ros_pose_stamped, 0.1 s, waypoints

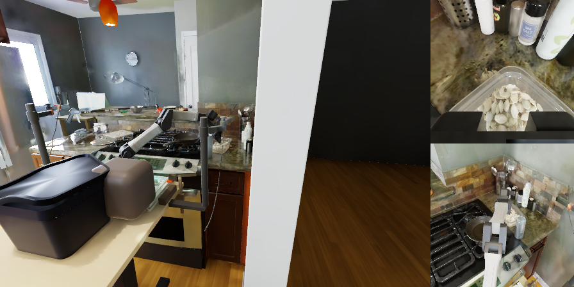R 458 -455 50, 46 -56 -69, -77 -63 0, 12. Camera -888 -706 493, 93 19 -31, 20 -98 0
pose: {position: {x: 0.4584, y: -0.4555, z: 0.0500}, orientation: {x: 0.830, y: -0.392, z: 0.358, w: 0.171}}
gripper: {position: 0.0121}

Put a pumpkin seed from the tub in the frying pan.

pose: {position: {x: 0.4584, y: -0.4555, z: 0.0820}, orientation: {x: 0.822, y: -0.388, z: 0.376, w: 0.179}}
gripper: {position: 0.0058}
